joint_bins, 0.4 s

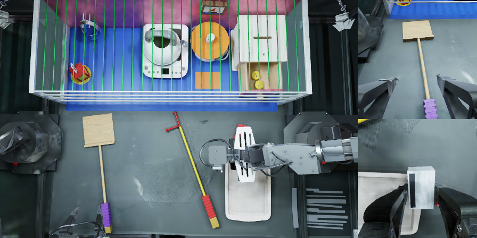R joints 7 -12 47 -2 41 8, -36 -186 60, -2 22 -98, 100 2 -2, 34. L joints -57 25 4 25 109 -151, -197 241 112, 81 3 -58, 3 -100 -2, 53. Camera -1 -7 853, 9 -2 -100, 0 -100 2

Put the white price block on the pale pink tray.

170 113 143 108 133 203 76 128 128 128 128 128 128 229
